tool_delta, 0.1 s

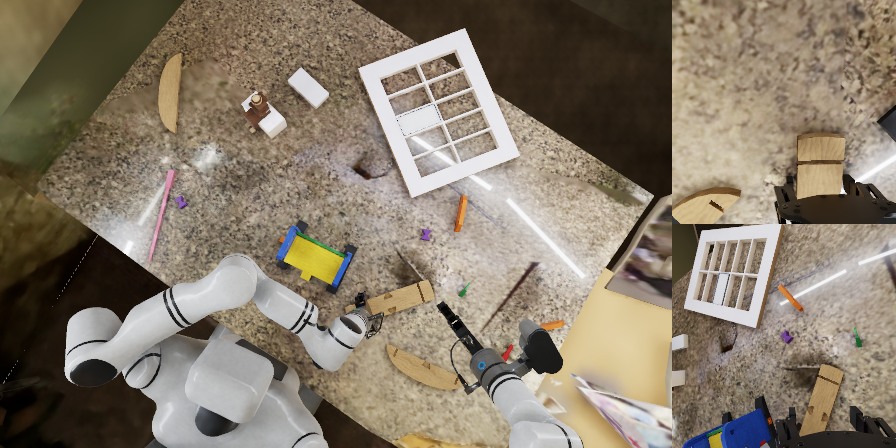R 236 950 -84, -20 87 45, 55 48 -68, 61. L 88 1146 -82, 24 97 8, -32 0 95, 61. Camera 1163, 1 99 11, 100 -1 0

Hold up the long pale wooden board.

R500500500500500500501 L500500501500500500501
